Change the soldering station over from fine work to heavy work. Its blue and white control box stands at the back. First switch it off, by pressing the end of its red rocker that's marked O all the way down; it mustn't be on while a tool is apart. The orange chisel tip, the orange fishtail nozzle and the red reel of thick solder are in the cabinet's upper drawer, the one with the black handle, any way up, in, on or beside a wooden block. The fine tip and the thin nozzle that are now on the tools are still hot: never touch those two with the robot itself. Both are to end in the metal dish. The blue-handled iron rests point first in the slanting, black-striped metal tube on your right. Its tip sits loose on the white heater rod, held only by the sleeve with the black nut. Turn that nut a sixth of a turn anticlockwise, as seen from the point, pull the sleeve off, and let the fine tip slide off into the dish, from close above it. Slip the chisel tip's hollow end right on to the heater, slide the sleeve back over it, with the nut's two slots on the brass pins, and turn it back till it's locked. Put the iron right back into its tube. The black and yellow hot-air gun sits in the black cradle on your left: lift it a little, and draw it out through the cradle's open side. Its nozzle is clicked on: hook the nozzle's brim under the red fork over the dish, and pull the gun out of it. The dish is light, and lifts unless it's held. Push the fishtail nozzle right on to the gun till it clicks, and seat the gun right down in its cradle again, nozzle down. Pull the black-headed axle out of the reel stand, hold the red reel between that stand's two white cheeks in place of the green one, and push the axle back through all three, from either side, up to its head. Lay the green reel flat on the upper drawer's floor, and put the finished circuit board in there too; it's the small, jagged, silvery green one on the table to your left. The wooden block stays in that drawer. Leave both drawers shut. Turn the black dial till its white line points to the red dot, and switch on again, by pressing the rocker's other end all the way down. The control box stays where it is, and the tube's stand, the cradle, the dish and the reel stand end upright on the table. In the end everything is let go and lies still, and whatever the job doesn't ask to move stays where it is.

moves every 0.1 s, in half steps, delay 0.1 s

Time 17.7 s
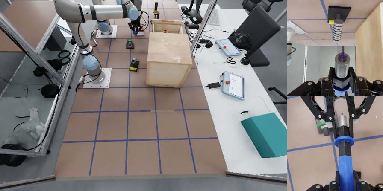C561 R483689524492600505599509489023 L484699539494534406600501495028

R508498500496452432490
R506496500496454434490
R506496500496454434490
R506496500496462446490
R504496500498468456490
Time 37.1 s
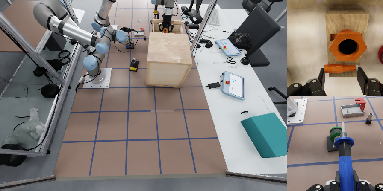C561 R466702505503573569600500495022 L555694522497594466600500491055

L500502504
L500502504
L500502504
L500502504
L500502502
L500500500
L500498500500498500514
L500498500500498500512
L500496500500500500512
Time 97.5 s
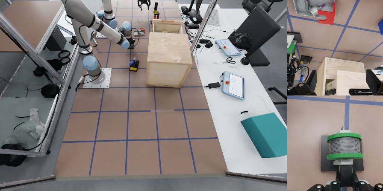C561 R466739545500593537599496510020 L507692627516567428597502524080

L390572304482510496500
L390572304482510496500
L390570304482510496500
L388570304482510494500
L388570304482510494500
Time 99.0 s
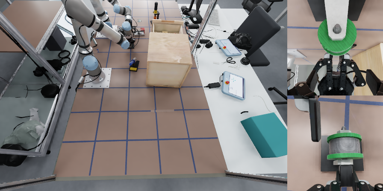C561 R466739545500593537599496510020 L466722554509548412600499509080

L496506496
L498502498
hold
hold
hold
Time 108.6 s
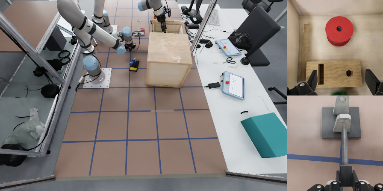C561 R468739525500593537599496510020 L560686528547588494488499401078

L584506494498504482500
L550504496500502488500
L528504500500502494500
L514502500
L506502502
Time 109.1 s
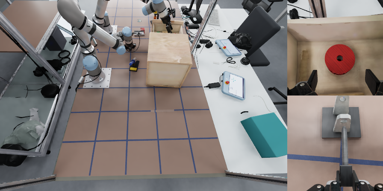C561 R468739525500593537599496510020 L573687526555583493486500401078

L504502502
hold
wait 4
L506512498
L514526496
L528546494
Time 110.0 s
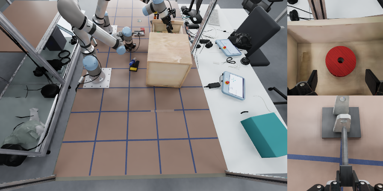C561 R468739525500593537599496510020 L574687527555583492486500401078

L540560492
L544562492
L542560492
L534548494
L526538496
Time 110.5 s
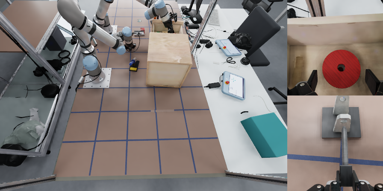C561 R468739525500593537599496510020 L579696526555583492486500401078

L518524498
L512514498
L506506498500500500460
L504502498500500500460
L502500500500500500460
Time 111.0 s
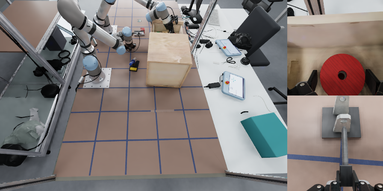C561 R468739525500593537599496510020 L581699525555583492486500401078

hold
L500494500500500500460
L500488500500500500460
L498452500498498500460
L496416500498498500460
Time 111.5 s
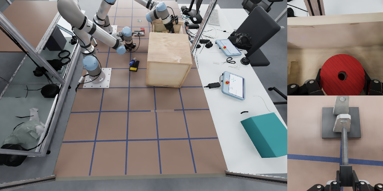C561 R468739525500593537599496510020 L582699525555583492486500401060

L456396510482488504490
L414384520466478508490
L368392532448466514490
L334402540436456520490
L314410546428450526490
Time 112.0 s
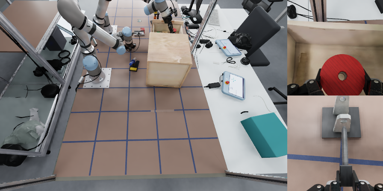C561 R468739525500593537599496510020 L573686527553584487494488401060

L302414548424448530490
L296416548424446536490
L292418548424446540490
L290422548426446544490
L290428550428446546490
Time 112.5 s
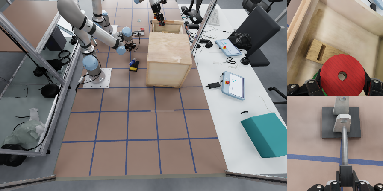C561 R468739525500593537599496510020 L545672534546583468525453415060

L292456548430448550490
L294486548432448554490
L308540544434450558490
L322586540434450560490
L336622536438452564490
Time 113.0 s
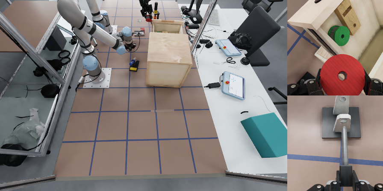C561 R468739525500593537599496510020 L514668542535579449559439447060

L344644534440454566490
L348656534442456568490
L350660534444456572490
L350662534446458574490
L350664532448460578490
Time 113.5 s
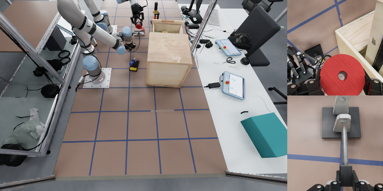C561 R468739525500593537599496510020 L491689547523570433587454482060

L356662530452462578490
L360658530454466576490
L388644522464472562490
L414630516474480548490
L446602508484488530490
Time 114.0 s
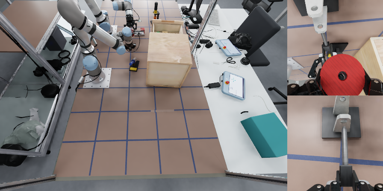C561 R468739525500593537599496510020 L471713552512560421599489506060

L468580504490494518490
L482552502496496508490
L490532500
L494516500
L496508500
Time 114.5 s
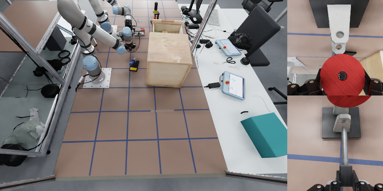C561 R468739525500593537599496510020 L465724553509556418599500511060

L498504500
hold
hold
hold
hold
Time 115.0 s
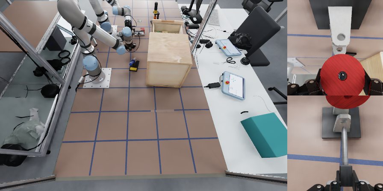C561 R468739525500593537599496510020 L465725553509556418599500511060

hold
L498502500
L498506498
L498512498
L498518498
L500524498
L500530498
L500536498
L498542498
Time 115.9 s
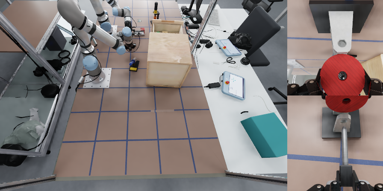C561 R468739525500593537599496510020 L465728553510556418599500511060

L498548498
L498552498
L500548500
L500544500
L500532500
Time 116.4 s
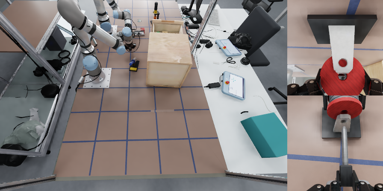C561 R468739525500593537599496510020 L465735553510556418599500511060

L500520500
L500510498
L500504498
L500502500
hold
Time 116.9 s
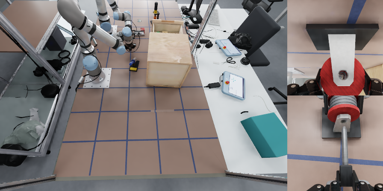C561 R468739525500593537599496510020 L465738553510556418599500511060

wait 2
R500500506
R500500510496500500490
R500500516
R500500520 L500498500
R498500522
R498500524
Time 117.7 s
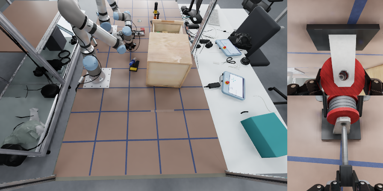C561 R468738527500593536599496510020 L465738553509556418599500511060

R496500524
R498500526
R498500528
R498502530
R496502532
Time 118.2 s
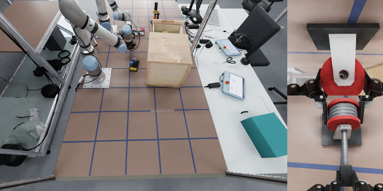C561 R468738531500593536599496510020 L465738553509556418599500511060

R496502532
R496500534
R496500532
R498500534
R498500534
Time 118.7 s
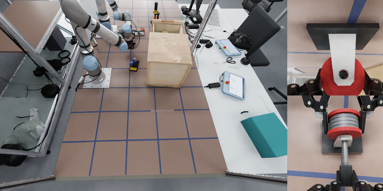C561 R467738535500593536599496510020 L465738553509556418599500511060

R498500534
R498500534
R498500532
R498500532
R498500530
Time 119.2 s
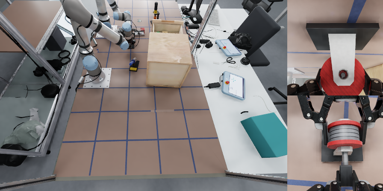C561 R467738540500593536599496510020 L465738553509556418599500511060

R498500528
R498502524
R498502520
R498502516
R498500514
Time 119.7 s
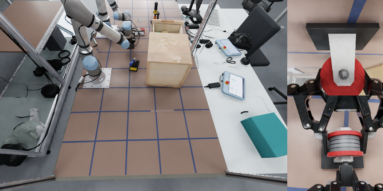C561 R466738544500593536599496510020 L465738553509556418599500511060

R500500510
R500500508
R500500504
hold
hold
